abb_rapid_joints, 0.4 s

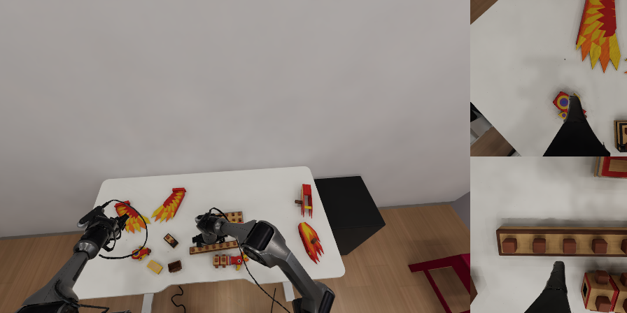R joints 51 132 -88 -2 46 46, 274 35 77, 1 3 -100, 9 -100 -3, 68. L joints 2 78 -46 27 43 -63, 287 386 248, 31 31 -90, 73 -69 1, 43. Camera -61 -56 1073, 63 -4 -77, -8 -100 -1
T_ROB_R: MoveAbsJ [50.8,132.0,-88.1,-2.1,46.4,46.4], vmax, fine, tool0;
T_ROB_R: g_MoveTo 67.9;
T_ROB_L: MoveAbsJ [2.1,77.8,-45.6,27.0,43.3,-62.8], vmax, fine, tool0;
T_ROB_L: g_MoveTo 43.3;

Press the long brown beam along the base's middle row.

T_ROB_R: MoveAbsJ [50.6,133.0,-88.1,-2.9,47.4,47.3], vmax, fine, tool0;
T_ROB_R: g_MoveTo 68.4;
T_ROB_L: g_MoveTo 43.6;
